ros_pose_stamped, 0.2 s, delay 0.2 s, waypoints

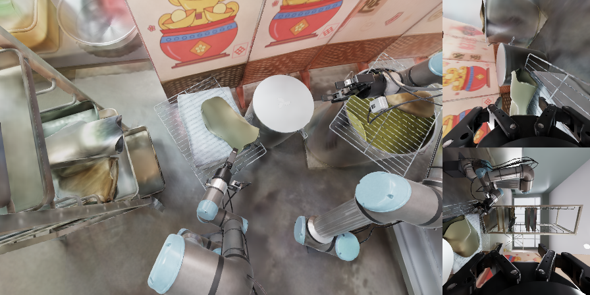R 572 -140 718, -3 100 -7, 0 7 100, 85. L 452 160 386, 77 -48 -43, -37 22 -90, 88. Camera 293 288 1302, 21 -8 -97, -11 -99 6
right_pose: {position: {x: 0.5720, y: -0.1397, z: 0.7181}, orientation: {x: 0.012, y: -0.731, z: -0.682, w: 0.011}}
right_gripper: {position: 0.0846}
left_pose: {position: {x: 0.4523, y: 0.1602, z: 0.3861}, orientation: {x: -0.414, y: 0.738, z: -0.467, w: 0.257}}
left_gripper: {position: 0.0876}

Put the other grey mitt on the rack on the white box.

right_pose: {position: {x: 0.5719, y: -0.1402, z: 0.7185}, orientation: {x: 0.008, y: -0.729, z: -0.685, w: 0.008}}
right_gripper: {position: 0.0841}
left_pose: {position: {x: 0.5262, y: 0.1923, z: 0.4161}, orientation: {x: -0.526, y: 0.628, z: -0.494, w: 0.290}}
